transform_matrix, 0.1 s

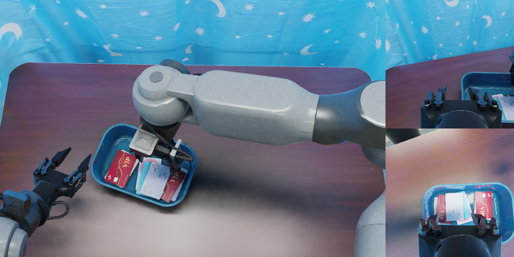R 366 83 121, -14 8 -99, 32 95 3, 72. L 381 259 137, 78 -24 -57, -28 -96 2, 50. Camera 117 -10 1078, 34 1 -94, 4 -100 0
right matrix: -0.935 0.323 -0.144 0.366 0.314 0.946 0.080 0.083 0.162 0.030 -0.986 0.121; gripper: 0.072
left matrix: 0.555 -0.281 0.783 0.381 -0.141 -0.959 -0.244 0.259 0.820 0.025 -0.572 0.137; gripper: 0.050

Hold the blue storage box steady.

right matrix: -0.946 0.299 -0.130 0.363 0.296 0.954 0.043 0.088 0.137 0.002 -0.991 0.111; gripper: 0.066
left matrix: 0.558 -0.288 0.778 0.399 -0.130 -0.957 -0.261 0.240 0.820 0.045 -0.571 0.115; gripper: 0.039
